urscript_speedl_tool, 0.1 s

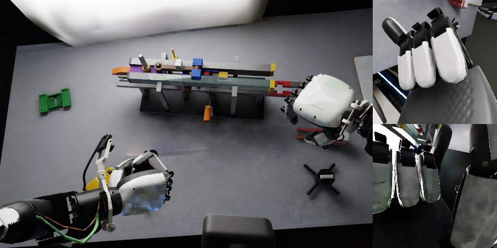R 176 685 190, -57 72 -41, 63 6 -78, 29, tips 48 101 69, 50 47 74, 23 76 8, 36 74 -7, 49 74 -22. L -169 684 115, -14 95 30, 99 15 -4, 25, tips 27 -105 64, 26 -54 66, 13 -81 2, 28 -79 -10, 44 -78 -23. Camera 852, -10 95 29, 99 11 0

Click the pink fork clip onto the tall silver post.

speedl(in_tool([0.000, 0.000, 0.000, 0.00, 0.00, 0.00]), a=5) # right
rq_move(160) # right
set_thumb([0.000, 0.000, 0.000]) # right
set_index([0.000, 0.000, 0.000]) # right
set_middle([0.000, 0.000, 0.000]) # right
set_ring([0.000, 0.000, 0.000]) # right
set_little([0.000, 0.000, 0.000]) # right
speedl(in_tool([-0.120, 0.004, 0.100, -0.15, -0.34, 0.36]), a=5) # left
rq_move(173) # left
set_thumb([0.000, 0.000, 0.000]) # left
set_index([0.000, 0.000, 0.000]) # left
set_middle([0.000, 0.000, 0.000]) # left
set_ring([0.000, 0.000, 0.000]) # left
set_little([0.000, 0.000, 0.000]) # left
